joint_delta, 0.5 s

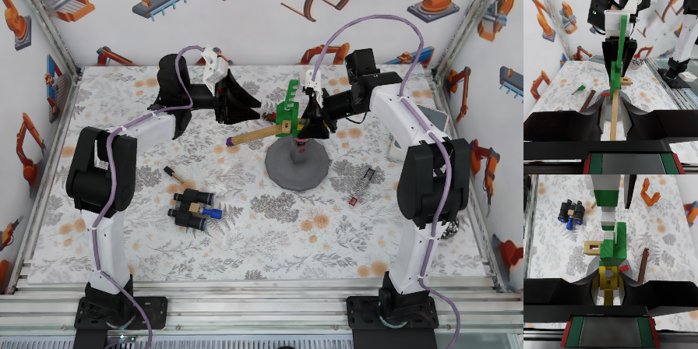R joints 11 112 95 -49 -56 -61, 405 -108 166, 7 85 -52, 100 -8 0, 34. L joints -17 118 81 35 76 0, 425 5 215, -4 -100 2, -100 4 6, 29. Camera -177 -3 948, 50 -1 -87, 0 -100 1

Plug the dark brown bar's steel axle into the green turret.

R500500500500500500466 L503475508498522496501
